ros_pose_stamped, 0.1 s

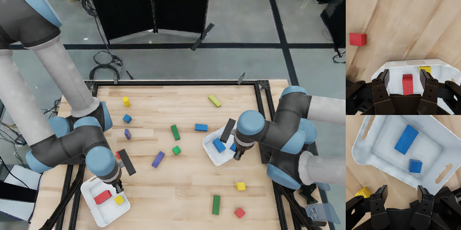R -36 -264 123, -1 -16 -99, 87 -48 7, 53. L -155 245 122, -2 7 -100, -87 -50 -2, 53. Camera -309 15 1029, 43 0 -90, -1 -100 -1
right_pose: {position: {x: -0.0365, y: -0.2643, z: 0.1226}, orientation: {x: 0.859, y: 0.506, z: -0.043, w: 0.066}}
right_gripper: {position: 0.0526}
left_pose: {position: {x: -0.1552, y: 0.2450, z: 0.1221}, orientation: {x: -0.865, y: 0.499, z: 0.028, w: 0.026}}
left_gripper: {position: 0.0528}

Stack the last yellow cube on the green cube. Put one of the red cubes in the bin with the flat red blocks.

right_pose: {position: {x: -0.0944, y: -0.2683, z: 0.1204}, orientation: {x: 0.788, y: 0.615, z: -0.025, w: 0.032}}
right_gripper: {position: 0.0528}
left_pose: {position: {x: -0.0933, y: 0.2433, z: 0.1200}, orientation: {x: -0.843, y: 0.532, z: 0.061, w: 0.048}}
